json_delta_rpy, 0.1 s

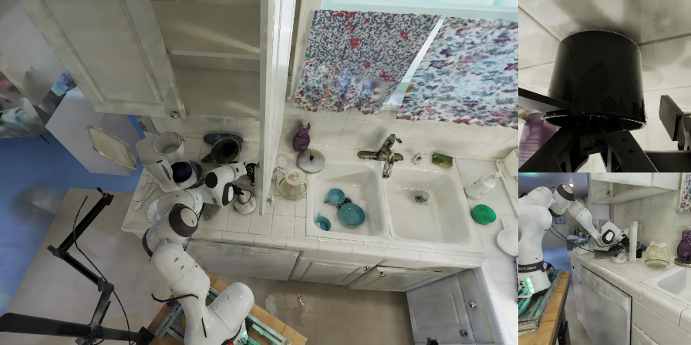R 678 344 234, 77 -4 -64, 0 100 -5, 42. Camera 5 -142 1517, 45 27 -85, 52 -85 0

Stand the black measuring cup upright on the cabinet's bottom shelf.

{}
